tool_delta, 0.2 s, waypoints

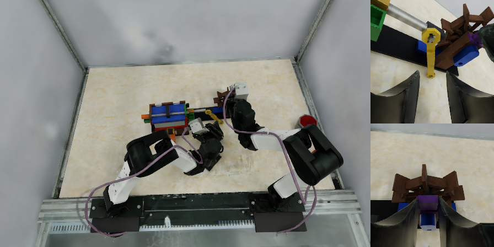R 158 815 598, -7 16 98, 100 -2 8, 25. L 79 876 511, 3 7 100, 80 -60 2, 36. Camera 963, -3 86 51, 100 4 0

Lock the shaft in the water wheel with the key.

R501500500500500501520 L501500500500500499499
